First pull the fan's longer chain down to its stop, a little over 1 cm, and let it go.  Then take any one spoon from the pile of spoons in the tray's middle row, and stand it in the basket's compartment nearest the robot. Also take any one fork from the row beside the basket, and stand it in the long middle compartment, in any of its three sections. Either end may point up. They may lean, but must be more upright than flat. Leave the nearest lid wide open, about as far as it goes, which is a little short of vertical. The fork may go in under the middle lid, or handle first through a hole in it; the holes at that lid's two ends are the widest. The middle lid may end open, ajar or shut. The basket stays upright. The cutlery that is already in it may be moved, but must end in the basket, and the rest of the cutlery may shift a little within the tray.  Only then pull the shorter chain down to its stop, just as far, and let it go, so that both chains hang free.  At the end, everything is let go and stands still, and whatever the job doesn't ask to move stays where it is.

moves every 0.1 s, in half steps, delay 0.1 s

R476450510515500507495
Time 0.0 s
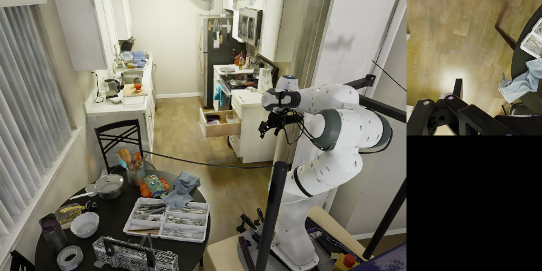C531 R586671530489599511408494461088e603587403

R454400518530500512495
R432352524541500518492
R419326519549500521495
R415318517550500524491
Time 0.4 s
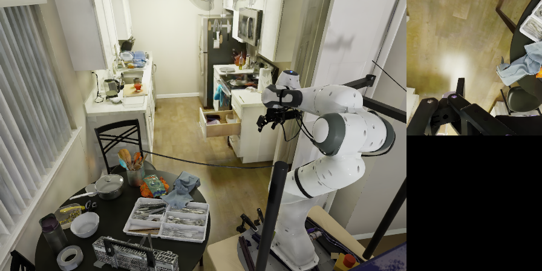C531 R581659534485596524409496460080e605589399

R416320515550500524495
R418326515549500523491
R417328517549500523495
R419330519547500523492
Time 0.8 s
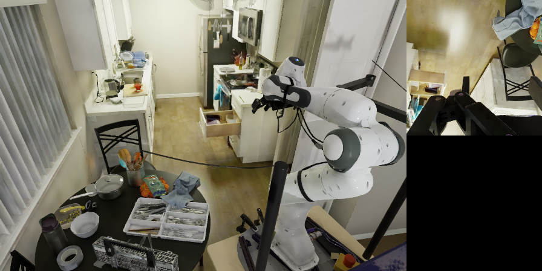C531 R569633538475584549409497458070e608594389

R419332521547500523495
R419332521547500523491
R418332523547500523495
R418332523545498523492
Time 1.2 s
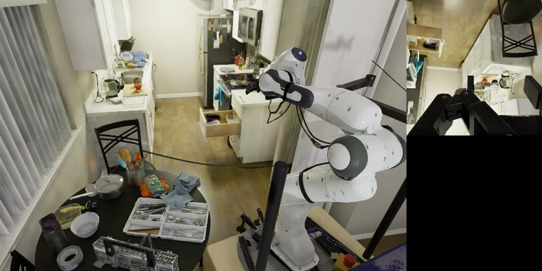C531 R557607542467565569409499458060e609596386

R418330523545498523500
R418330527545498523492
R416332533545498523495
R414332537545498523491
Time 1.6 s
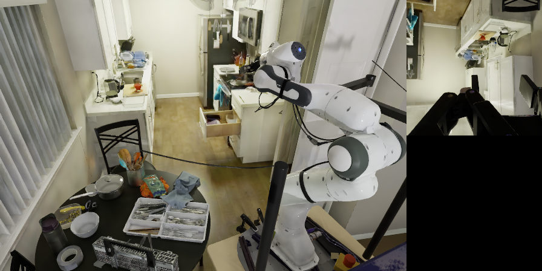C531 R547581544461541582410500457051e609595388

R413334539545498523495
R435384533530498516500
R458434527515498509500
R480470521503500505500
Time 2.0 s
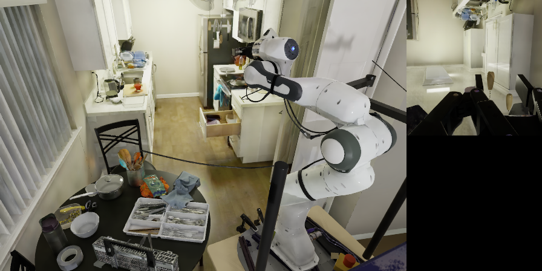C531 R535559548457518589410501457045e605591393

R492484513
R494488509
R495490507
R495494507
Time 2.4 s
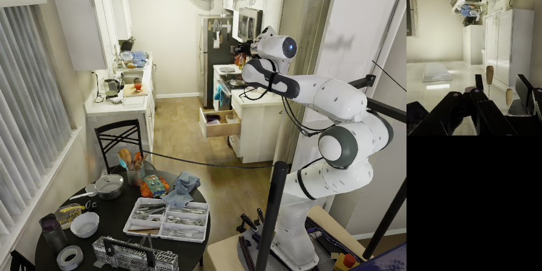C531 R535558549457517589410501457045e604590395

R495498505
R497500504
hold
hold
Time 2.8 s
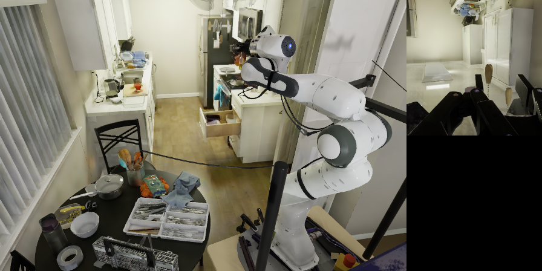C531 R534557549457517589410500456045e604590396

hold
hold
hold
hold
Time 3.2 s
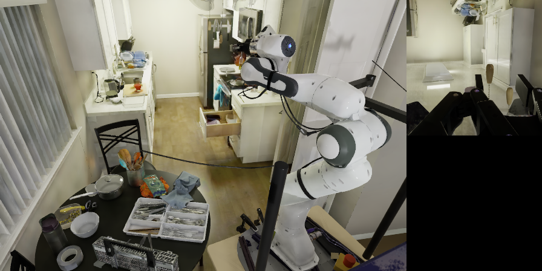C531 R534557550457517589410500457045e603589397

hold
R485496526
R472490554
R456484581
R449478600500498500500
R445476608
R446474606
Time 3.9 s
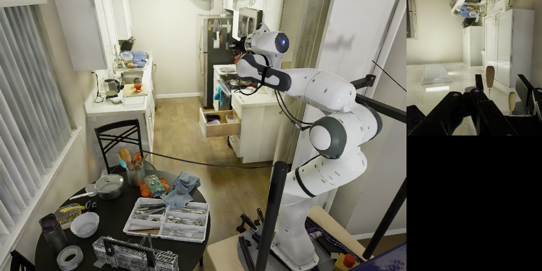C531 R529556558457519588410500456045e599586404

R452478595
R456480583
R460484574
R463486568
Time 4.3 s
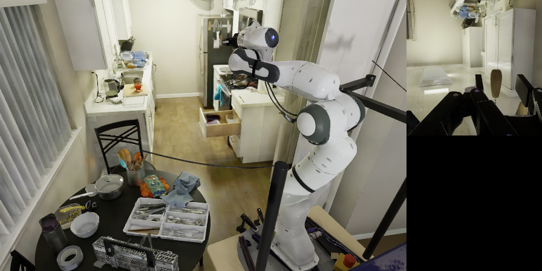C531 R523555571457519588410499456045e594583417

R470486549
R480488533
R488488518
R494488509
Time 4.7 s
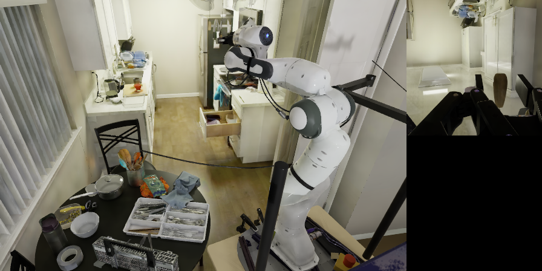C531 R520554578457519588410499456045e591582424

R495490503
R495494503
R495496503504500501460
R497500504502500498460
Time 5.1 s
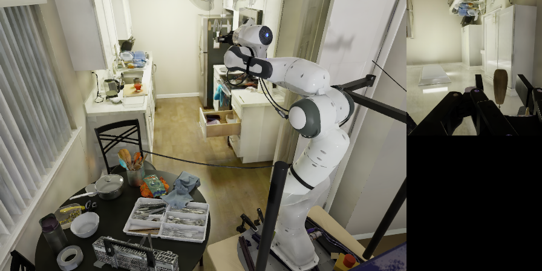C531 R519553578456518588410499456043e591582425

R497502504502500498460
R498500502500500498468
R500500500500500498478
R500500498500500500483
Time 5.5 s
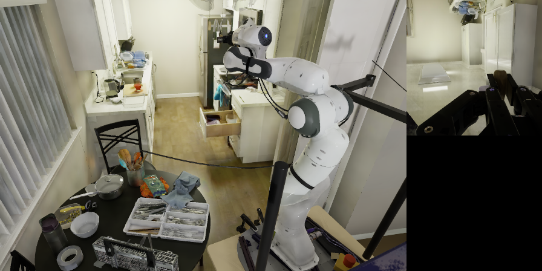C531 R519553579457517588410500456016e590582425

R500500498500500500483
R500500498500500500483
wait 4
R500508498
R500518498
R500526498
R500536498
R500536498
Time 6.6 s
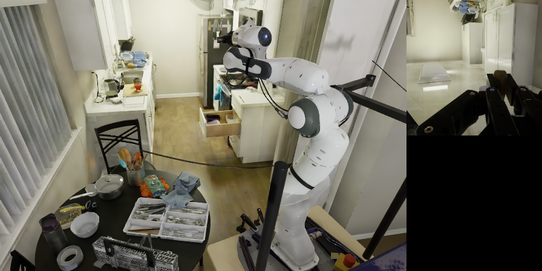C531 R519553579457517589410500456016e590582425

R501536496
R499536496
R499536496
R499536496
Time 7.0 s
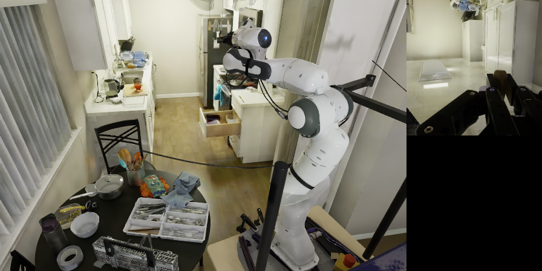C531 R519553579457515589410500456016e590582425

R499536496
R501534496
R501528496
R501518494
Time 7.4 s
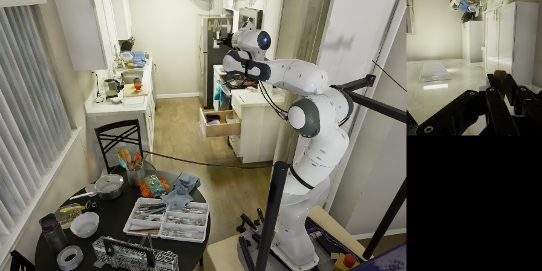C531 R519556579457516589410500456016e590582425

R503512494
R503512496
R503512496
R503512496
R502512498
R502512498
R502512498
R502512498
R502512498
R502512498
R502502498
R502494498
R502484498
R502476498
R502476498
R502478498
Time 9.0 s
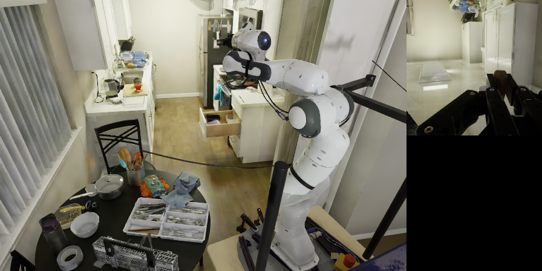C531 R519556578457516589410500456016e591582425

R502482500
R502484500
R502488500498500498514
R502494500498500498511
